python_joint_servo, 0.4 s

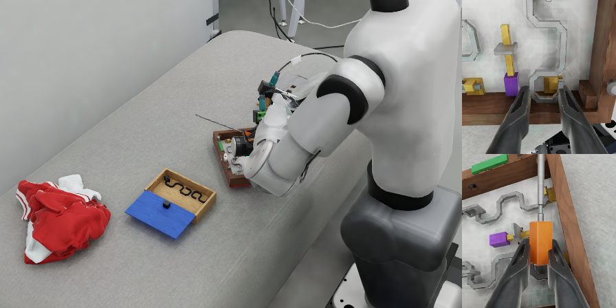R joints -27 -29 58 15 47 -1 1, 282 -56 28, 63 60 -48, 60 -78 -19, 12. L joints -37 17 -71 2 -31 22 71, 206 21 16, 20 -11 -97, -72 -69 -7, 19. Camera -232 934 895, 38 -67 -64, -87 -50 1
right.servo_j([-0.467, -0.510, 1.017, 0.267, 0.820, -0.014, 0.022])
right.gripper.move(0.012)
left.servo_j([-0.654, 0.293, -1.246, 0.038, -0.539, 0.379, 1.234])
left.gripper.move(0.019)

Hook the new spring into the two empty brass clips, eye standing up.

right.gripper.move(0.000)
left.servo_j([-0.644, 0.281, -1.247, 0.044, -0.533, 0.400, 1.242])
left.gripper.move(0.000)
